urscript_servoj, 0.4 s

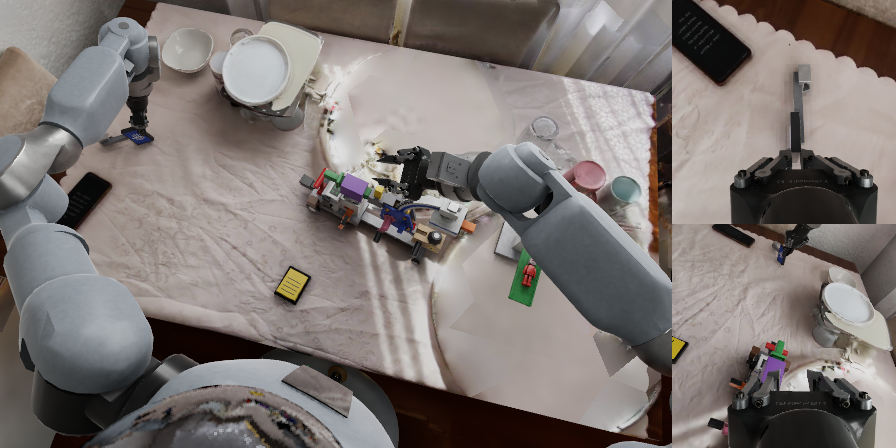R joints 13 56 -58 96 33 -21 -41, 482 96 256, 11 71 -70, 91 21 36, 32. L joints 26 -25 17 -51 -153 -25 -81, 407 706 51, -17 25 -95, 78 63 3, 11. Camera 100 -12 1011, 31 16 -94, 46 -89 0
servoj([0.2263, 0.9766, -1.0158, 1.6838, 0.5753, -0.3730, -0.7208]) # right
rq_move(174) # right
servoj([0.4577, -0.4441, 0.2919, -0.8829, -2.6716, -0.4341, -1.4073]) # left
rq_move(228) # left

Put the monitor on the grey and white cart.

servoj([0.4538, -0.4206, 0.2924, -0.9236, -2.6656, -0.4429, -1.4307]) # left
rq_move(255) # left
